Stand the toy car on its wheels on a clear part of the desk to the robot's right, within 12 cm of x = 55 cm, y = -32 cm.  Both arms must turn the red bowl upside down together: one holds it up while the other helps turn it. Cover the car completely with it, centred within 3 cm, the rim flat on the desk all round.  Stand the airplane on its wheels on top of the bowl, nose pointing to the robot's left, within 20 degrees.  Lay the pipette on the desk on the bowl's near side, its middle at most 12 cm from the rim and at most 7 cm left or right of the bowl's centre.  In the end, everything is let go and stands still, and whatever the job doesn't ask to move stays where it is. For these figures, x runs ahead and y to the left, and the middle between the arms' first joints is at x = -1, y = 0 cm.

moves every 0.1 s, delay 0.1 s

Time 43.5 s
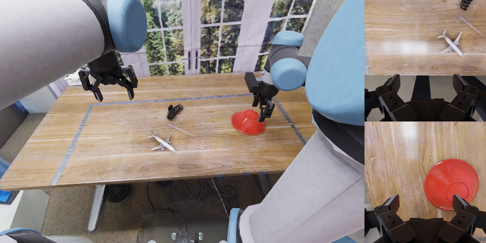C546 R575624384500600500506500600084 L450584359500600500600500508085

R430514506500515500500
R421516504500516500500
R413517501500518500500
R407518497500519500500
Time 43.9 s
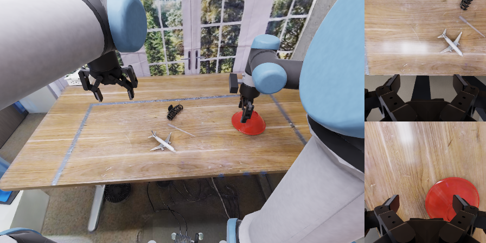C546 R558627385500600499518501598084 L450584359500600500600500508085

R403519492501520500500
R401520487501520500500
R400520481501521500500
R400520476500520500500
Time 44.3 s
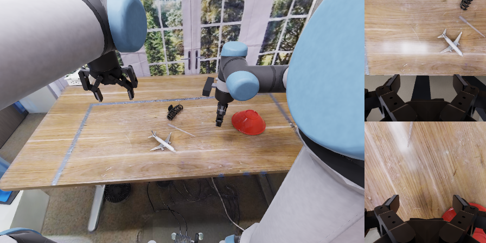C546 R535632383500600500534500594084 L450584359500600500600500508085

R403520471500520500500
R406520468500519500500
R412519465500519500500
R419518464500518500500
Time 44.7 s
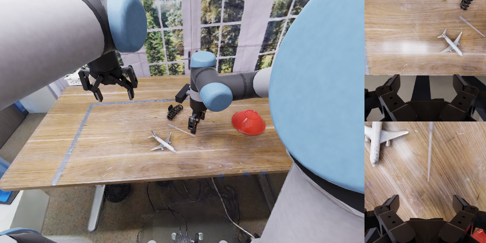C546 R512637376500600500549500587084 L450584359500600500600500508085

R427516464500516500500
R436515466501514500500
R446513469501512500500
R457510474501509500500
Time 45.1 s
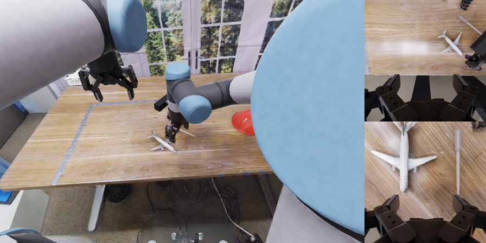C546 R495641367500600500560500580084 L450584359500600500600500508085

R469507481500507500500
R481504488500504500500
R489503493
R494501497
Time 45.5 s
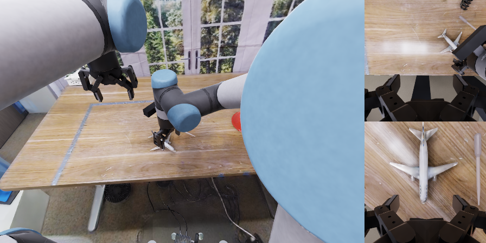C546 R488642363501600500565500576084 L450584359500600500600500508085

R497501499
hold
hold
hold
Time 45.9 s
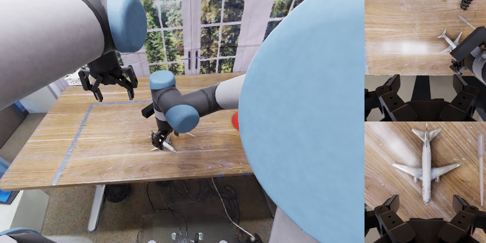C546 R487642363501600500565500576084 L450584359500600500600500508085

hold
R500505501500500501460
R501511501500500501460
R501516500500500500460
R501521500
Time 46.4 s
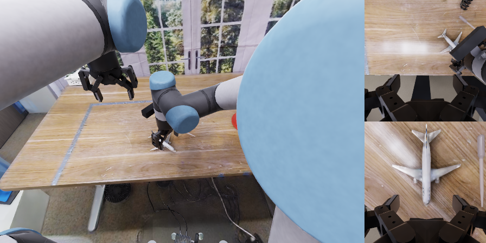C546 R487644363500600500565500576069 L450584359500600500600500508085

R502521499500499500468
R502520499500499500483
R502517499500499500493
R502514498500499500493
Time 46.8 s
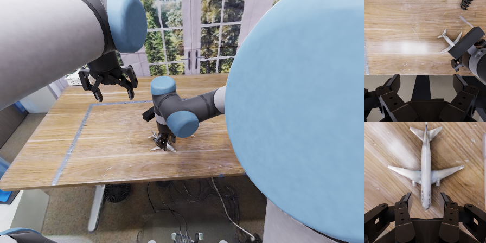C546 R487648363500600500565500576038 L450584359500600500600500508085

R502511499
R502509498
R501507499
R501505499
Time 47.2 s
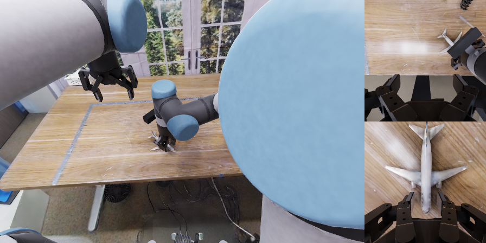C546 R487651363500600501564500577037 L450584359500600500600500508085

R501504499499500500462
R502503498499500500462
R502503498499500500462
R502502498499500500463
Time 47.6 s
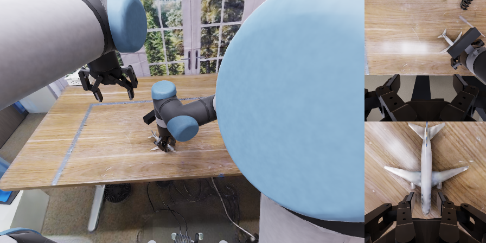C546 R487651363500600500564500577022 L450584359500600500600500508085

R501501499499500500477
R501501499500500500485
R501498499500500499485
R501495499500500499485
R501489499
R501484499
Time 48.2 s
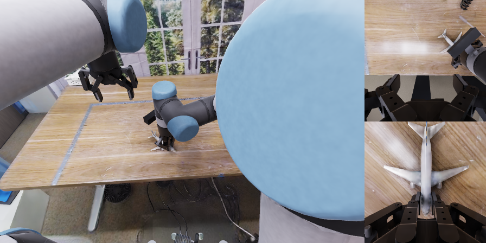C546 R487651363500600500564500577015 L450584359500600500600500508085

R500479500
R500475500
R500473501
R499472501
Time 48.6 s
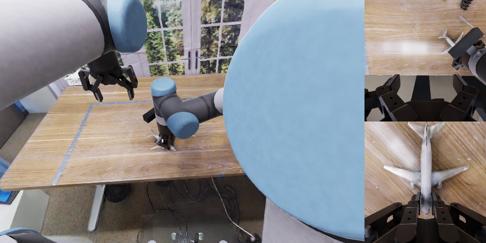C546 R487647363501600500564500577015 L450584359500600500600500508085

R499478501
R499483501
R499489501
R500492501
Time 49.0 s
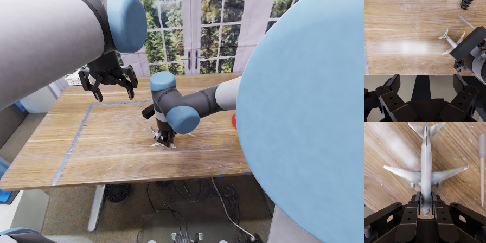C546 R487643363501600500564500577015 L450584359500600500600500508085

R500494501
R500495501
R500496501
R499497501
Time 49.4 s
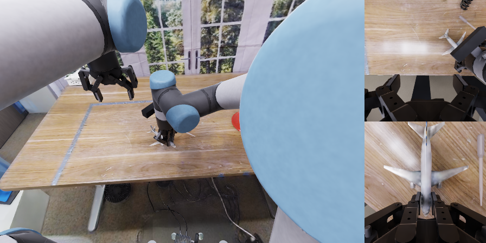C546 R487642363501600500564500577015 L450584359500600500600500508085

hold
hold
hold
hold
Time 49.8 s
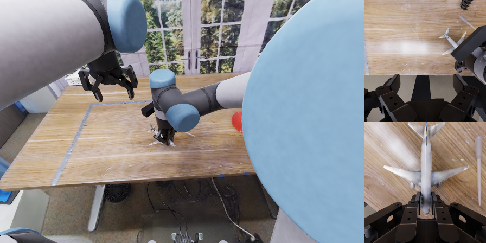C546 R487641363500600500565500576015 L450584359500600500600500508085

hold
R502501501499501500490
R506500505499505500490
R512498511499511500490
R520496518500518500490
R528493526500526500490
R537490533500533501490
R546487539500540501490
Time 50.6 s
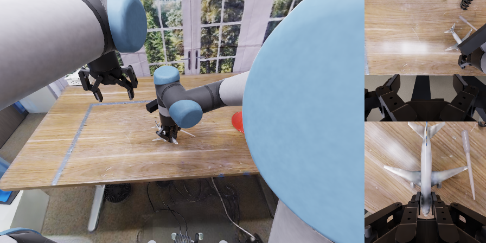C546 R492640368501600500576500565015 L450584359500600500600500508085

R555485543500547501490
R562483546500552500490
R570482548500557500490
R577480548500561500490
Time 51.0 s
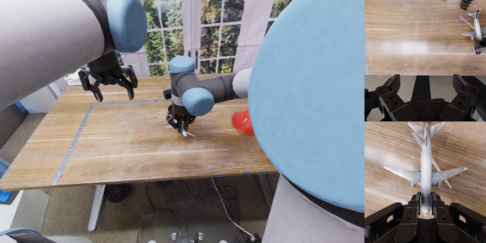C546 R505636378500600500595500531015 L450584359500600500600500508085

R583479547500563500490
R588478545500565500490
R591478541500566500490
R594477537500567500490
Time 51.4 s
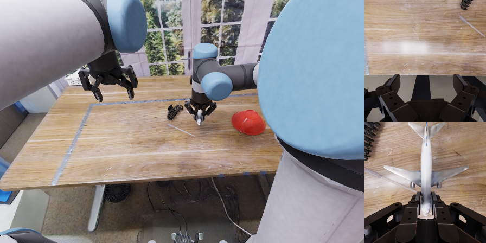C546 R525632390500600500598500479015 L450584359500600500600500508085

R595477533500566500490
R594478528500565500490
R592478523500562500490
R588479518500559500490
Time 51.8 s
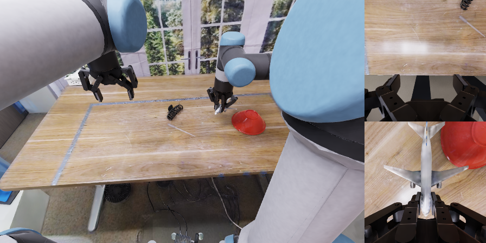C546 R547626398500600500572500431015 L450584359500600500600500508085

R583481514500555500490
R576482510500550500490
R568484507500545500490
R558486504500538500490
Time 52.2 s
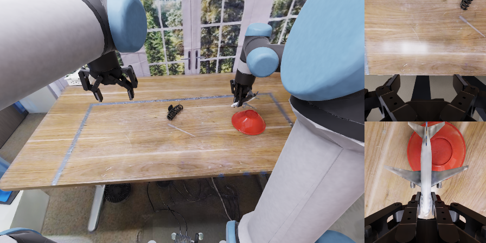C546 R566622401500600499535500406015 L450584359500600500600500508085

R547489503500530500490
R534492501500522500490
R522495501500514500490
R513497500500508500490
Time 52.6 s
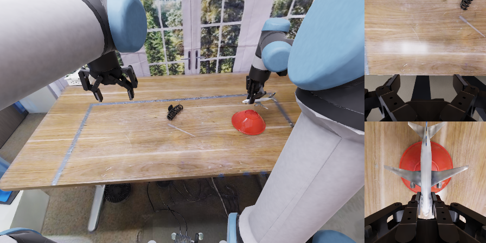C546 R576619402500600499512499401015 L450584359500600500600500508085

R507498500500504500490
R504499500
R503499500
R502499500
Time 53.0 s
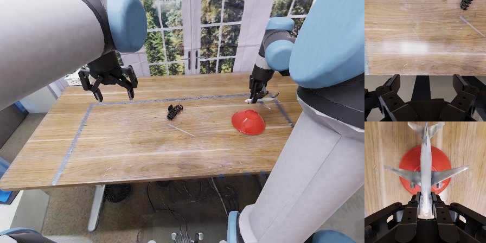C546 R578619402500600499509499400015 L450584359500600500600500508085

hold
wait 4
R501506500
R501512501
R502517501
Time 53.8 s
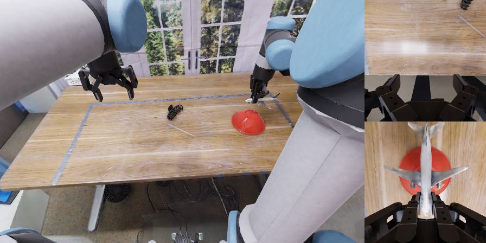C546 R578619402500600500508500400015 L450584359500600500600500508085

R502522500
R501525500
R501527499
R500527499
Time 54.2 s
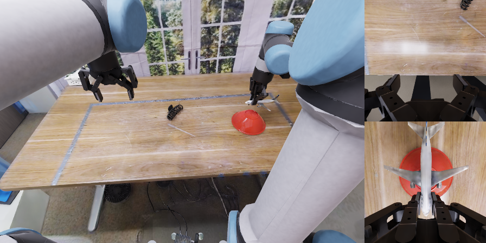C546 R579623403500600500508500400015 L450584359500600500600500508085

R500528499
R500528499
R500528499
R500526499
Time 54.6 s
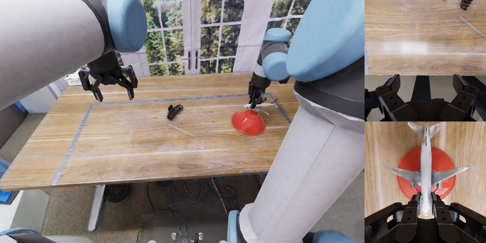C546 R579629403500600500508500400015 L450584359500600500600500508085

R500524498
R500521498
R499518498
R499515498
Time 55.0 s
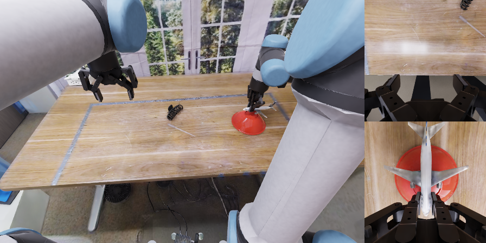C546 R579633403500600500508500400015 L450584359500600500600500508085

R499512498
R499510498
R499509498
R499508499500500500523
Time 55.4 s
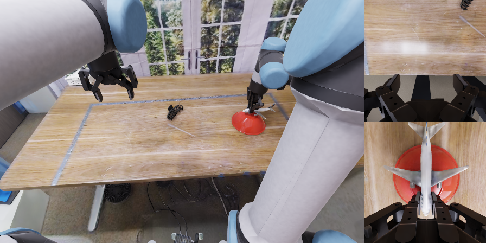C546 R579635403500600500508500400015 L450584359500600500600500508085

R499507499500500500523
R499506499500500500523
R499505498499500500523
R499505498499500500514
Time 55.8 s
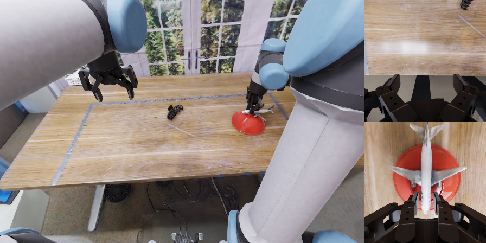C546 R579635403500600501508501400038 L450584359500600500600500508085

R499505498
R499501498
R499497499
R499489499500500500540
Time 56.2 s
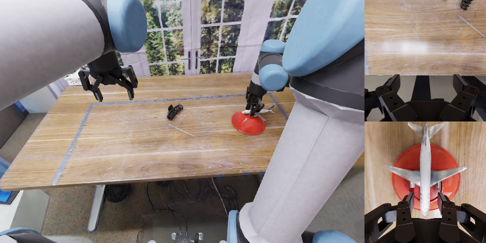C546 R579636402500600500508500400038 L450584359500600500600500508085

R500483500500500500540
R500477501500500500540
R500474502501500500540
R500472502501500500531
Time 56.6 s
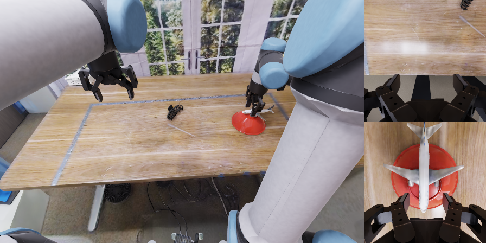C546 R579634402500600499508499400067 L450584359500600500600500508085

R500471502501500500517
R500476502501500500507
R500481502501500500506
R500487502
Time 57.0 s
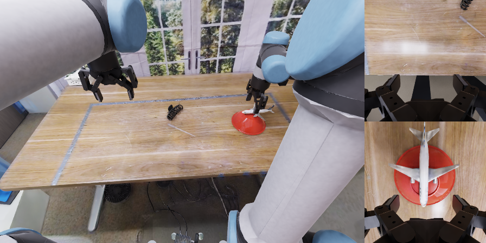C546 R579629402500600499508499400084 L450584359500600500600500508085

R500490502
R500493502
R500496501
hold
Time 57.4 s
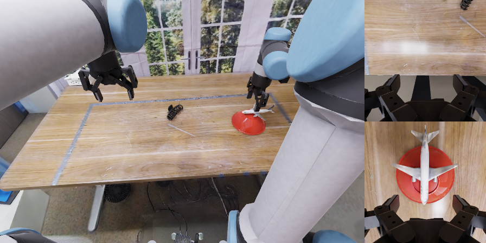C546 R579626402500600500508500400084 L450584359500600500600500508085

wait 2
R500502500
R500502500
R500502499
R500503499
R500503499
R500502499
hold
